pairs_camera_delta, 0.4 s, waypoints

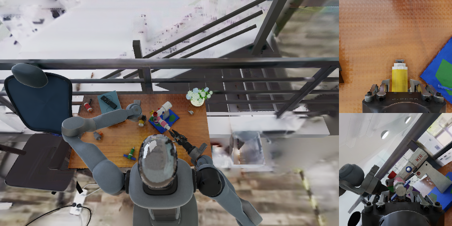R 14 120 1308, -70 -63 35, 48 -5 88, 44. L -211 56 1496, 3 23 97, 100 7 -4, 44. Camera 1370, 0 -48 -88

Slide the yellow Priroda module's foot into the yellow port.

R: position x=-1 y=-1 z=+0 rotation rx=-0.4 ry=-0.2 rz=+0.1 grip=+1 | L: position x=+0 y=+3 z=+10 rotation rx=-0.1 ry=+0.0 rz=+0.4 grip=-4
